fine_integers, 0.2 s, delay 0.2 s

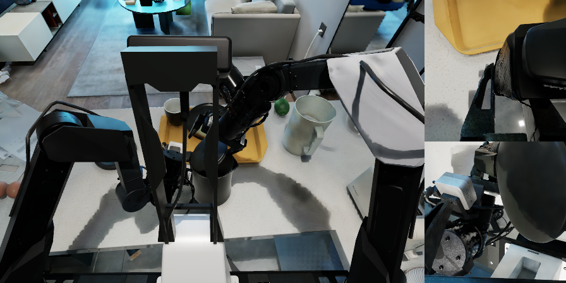R 298 -26 256, 9 47 -88, -19 -86 -48, 101. L 331 72 111, 81 -8 -59, -18 -98 -10, 21. Camera -51 -24 708, 62 -1 -78, 0 -100 2
29838,-2592,25586,-26276,2839,-601,10100,33053,7241,11140,-27688,3222,-14225,2092

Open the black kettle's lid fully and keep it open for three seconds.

30582,12,29849,-24811,2641,-878,10100,33061,7255,11143,-27682,3227,-14222,0
